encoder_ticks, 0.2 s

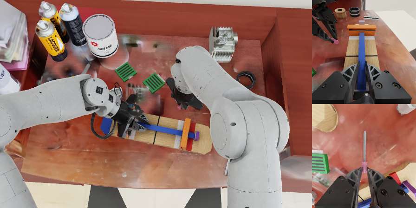R joints -154 96 104 -68 -122 24 -46, 486 -79 28, -5 4 -100, -66 -75 0, 13. L joints 158 60 -120 -92 -76 -11 -38, 397 32 44, -10 -65 -75, -99 15 0, 18. Camera 103 -12 972, 38 2 -93, 6 -100 0
297,3138,3228,1269,662,2325,1527,13,3843,2736,683,1005,1186,1917,1619,18

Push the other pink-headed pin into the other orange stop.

322,3132,3233,1257,670,2330,1515,0,3843,2736,683,1005,1186,1917,1619,0
